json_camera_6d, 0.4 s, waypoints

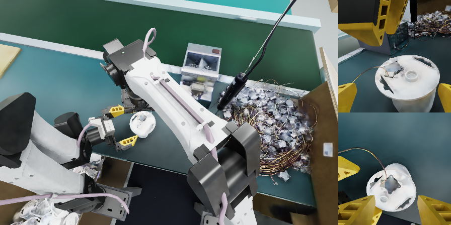R -84 -14 528, -6 33 94, 99 -9 9, 49. L -138 39 564, 91 -34 22, 39 89 -23, 94. Camera 596, -1 -41 -91
{"right": {"position": [-0.084, -0.014, 0.528], "rotation": [-0.114, -0.939, 0.324, 0.992, -0.089, 0.090], "gripper": 0.049}, "left": {"position": [-0.138, 0.039, 0.564], "rotation": [0.120, -0.299, -0.947, 0.389, 0.891, -0.232], "gripper": 0.094}}

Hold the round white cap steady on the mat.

{"right": {"position": [-0.084, -0.014, 0.528], "rotation": [-0.114, -0.939, 0.324, 0.992, -0.089, 0.090], "gripper": 0.048}, "left": {"position": [-0.134, 0.049, 0.566], "rotation": [0.059, -0.459, -0.886, 0.412, 0.820, -0.397], "gripper": 0.094}}
